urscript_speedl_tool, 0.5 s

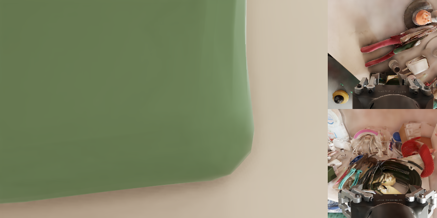R 111 963 592, -76 61 -22, -29 -2 96, 104. L 27 1062 210, -2 96 27, -76 -19 62, 43. Camera 1142, 0 97 24, 100 0 0

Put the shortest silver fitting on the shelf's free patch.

speedl(in_tool([0.000, 0.000, 0.000, 0.00, 0.00, 0.00]), a=5) # right
rq_move(0) # right
speedl(in_tool([0.010, 0.041, 0.058, 0.15, -0.04, 0.06]), a=5) # left
rq_move(162) # left
